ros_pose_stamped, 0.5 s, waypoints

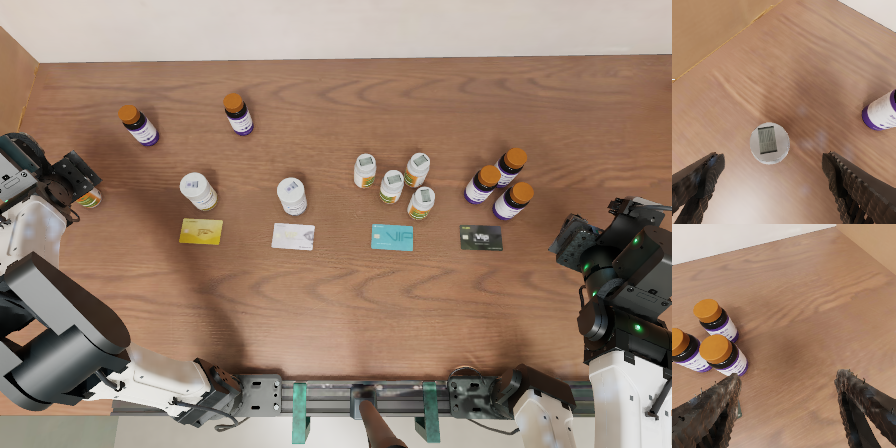R 266 -369 175, 74 -33 -58, -41 -91 0, 69. L 379 570 125, 53 45 -72, 65 -76 0, 70. Camera 63 39 788, 33 2 -94, 0 -100 -2
right_pose: {position: {x: 0.2663, y: -0.3692, z: 0.1754}, orientation: {x: 0.870, y: -0.187, z: 0.446, w: 0.096}}
right_gripper: {position: 0.0691}
left_pose: {position: {x: 0.3793, y: 0.5700, z: 0.1253}, orientation: {x: -0.870, y: -0.319, z: -0.353, w: 0.130}}
left_gripper: {position: 0.0697}

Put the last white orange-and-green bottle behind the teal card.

right_pose: {position: {x: 0.2662, y: -0.3694, z: 0.1754}, orientation: {x: 0.870, y: -0.187, z: 0.446, w: 0.096}}
right_gripper: {position: 0.0690}
left_pose: {position: {x: 0.3939, y: 0.5909, z: 0.0827}, orientation: {x: -0.868, y: -0.325, z: -0.351, w: 0.131}}
